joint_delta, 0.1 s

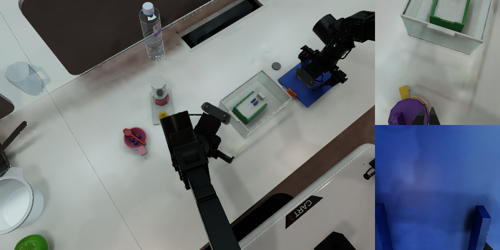R joints -7 109 77 -55 0 -100, 350 -342 23, 0 -1 -100, 100 7 0, 81. L joints -16 94 73 -41 31 45, 351 112 128, 19 -60 -78, -93 -37 6, 5. Camera 206 291 772, 30 -21 -93, -57 -82 0

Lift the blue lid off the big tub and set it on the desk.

R501505497507499497486 L500500500500500500499
